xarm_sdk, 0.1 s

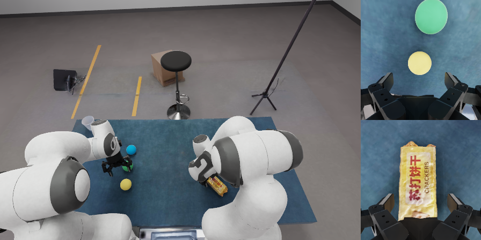R 286 -223 25, -27 -23 -94, -65 76 0, 85. L 308 275 122, -33 -9 -94, 27 -96 0, 85. Camera -90 -65 1069, 62 1 -79, -2 -100 -3
right.set_servo_cartesian([286.2, -223.3, 25.2, 179.8, -20.6, -139.1])
right.set_gripper_position(850)
left.set_servo_cartesian([307.8, 275.1, 121.5, -180.0, 20.2, 15.4])
left.set_gripper_position(850)

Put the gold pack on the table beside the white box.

right.set_servo_cartesian([289.0, -221.5, 36.0, 179.7, -20.6, -139.4])
left.set_servo_cartesian([307.8, 275.1, 121.5, -180.1, 20.2, 15.3])
